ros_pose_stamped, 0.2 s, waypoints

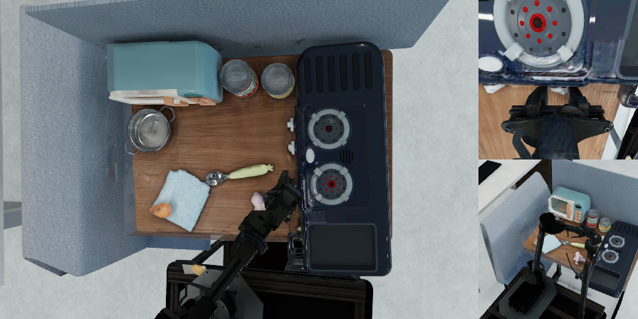R 275 -150 25, 8 1 -100, -99 -11 -8, 29. Camera 365 -228 892, -3 21 -98, 6 -97 -22
pose: {position: {x: 0.2748, y: -0.1501, z: 0.0255}, orientation: {x: -0.745, y: 0.666, z: -0.026, w: 0.028}}
gripper: {position: 0.0294}

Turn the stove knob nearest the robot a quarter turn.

pose: {position: {x: 0.2724, y: -0.1529, z: 0.0271}, orientation: {x: -0.737, y: 0.665, z: -0.084, w: 0.088}}
gripper: {position: 0.0156}
